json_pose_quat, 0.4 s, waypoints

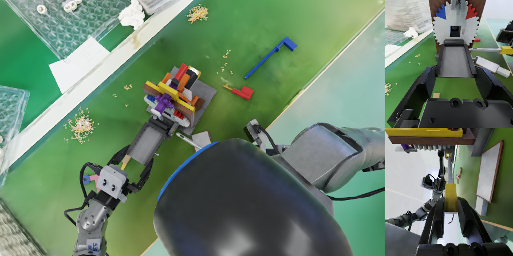R 92 -74 66, 71 71 -1, -1 0 -100, 18. L 223 56 87, 25 -93 -27, -97 -26 1, 58. Camera 91 14 765, 14 -13 -98, -69 -72 0
{"right": {"position": [0.092, -0.074, 0.066], "rotation": [0.652, -0.655, 0.274, -0.266], "gripper": 0.018}, "left": {"position": [0.223, 0.056, 0.087], "rotation": [0.371, 0.633, -0.483, 0.478], "gripper": 0.058}}

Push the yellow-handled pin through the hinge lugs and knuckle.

{"right": {"rotation": [0.654, -0.654, 0.275, -0.262], "gripper": 0.000}, "left": {"position": [0.221, 0.055, 0.080], "rotation": [0.371, 0.632, -0.488, 0.474], "gripper": 0.017}}
